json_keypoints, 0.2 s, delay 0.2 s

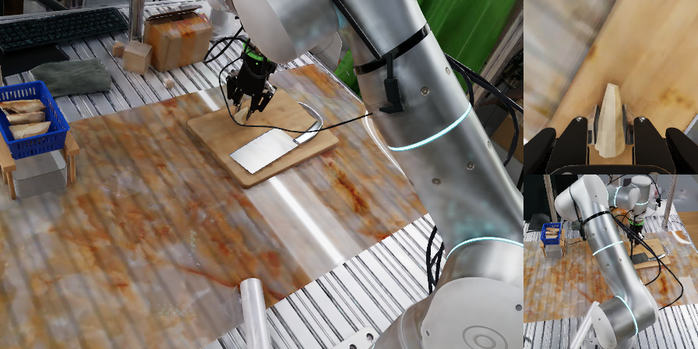R 703 -197 28, 1 -1 -100, -79 -61 0, 25. Camera -22 478 804, 47 -54 -70, -55 -80 24
{"arm": {"points": [701.9, -196.2, 148.5, 720.7, -183.6, 28.5, 685.3, -211.0, 28.4]}}

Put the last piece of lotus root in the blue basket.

{"arm": {"points": [700.7, -196.6, 154.0, 710.0, -191.7, 34.1, 694.2, -203.9, 34.0]}}
